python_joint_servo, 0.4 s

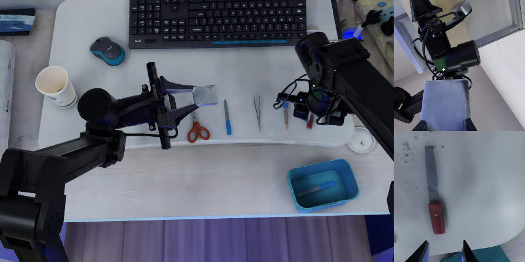R joints 17 114 97 -68 3 33, 385 -192 38, 5 -4 -100, -28 -96 3, 28. L joints -12 111 55 74 69 -174, 388 52 158, 13 -99 11, 94 16 31, 29. Camera 2 1 864, 41 7 -91, -1 -100 -8
right.servo_j([0.299, 1.984, 1.689, -1.182, 0.060, 0.580])
right.gripper.move(0.028)
left.servo_j([-0.203, 1.935, 0.960, 1.283, 1.208, -3.044])
left.gripper.move(0.029)

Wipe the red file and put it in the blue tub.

right.servo_j([0.296, 2.020, 1.735, -1.180, 0.044, 0.504])
right.gripper.move(0.030)
left.gripper.move(0.000)
